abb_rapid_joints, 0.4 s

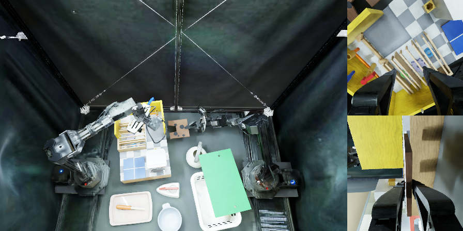R joints -59 40 23 110 80 -65, 274 -58 84, -17 99 0, 0 0 -100, 8. L joints 36 0 -5 -5 92 60, 203 170 261, -4 -9 -100, -90 43 0, 40. Camera -218 11 1244, 44 0 -90, 2 -100 0
T_ROB_R: MoveAbsJ [-59.2,39.8,23.1,110.1,80.1,-64.7], vmax, fine, tool0;
T_ROB_R: g_MoveTo 7.7;
T_ROB_L: MoveAbsJ [35.9,0.3,-5.0,-4.6,91.8,59.9], vmax, fine, tool0;
T_ROB_L: g_MoveTo 39.5;

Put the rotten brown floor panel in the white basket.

T_ROB_R: MoveAbsJ [-60.2,21.2,30.4,99.9,66.1,-51.0], vmax, fine, tool0;
T_ROB_R: g_MoveTo 0.0;
T_ROB_L: g_MoveTo 40.2;
